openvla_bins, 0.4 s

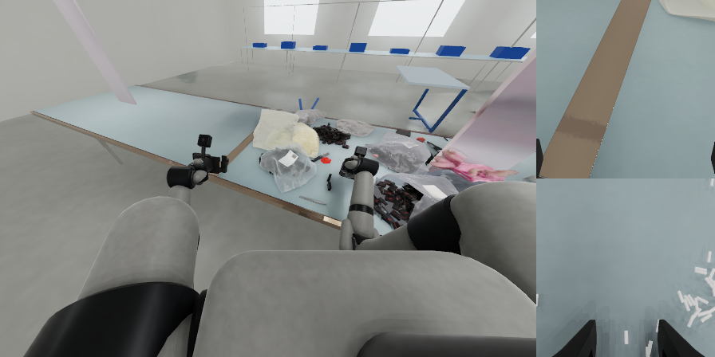R 402 -30 742, 32 4 95, 90 31 -31, 33. L -221 -83 656, 15 -32 94, 99 12 -12, 89. Base. Camera 534, 0 -70 -71

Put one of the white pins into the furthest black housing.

129 132 132 128 125 124 34 128 128 128 128 128 128 253 128 128 128
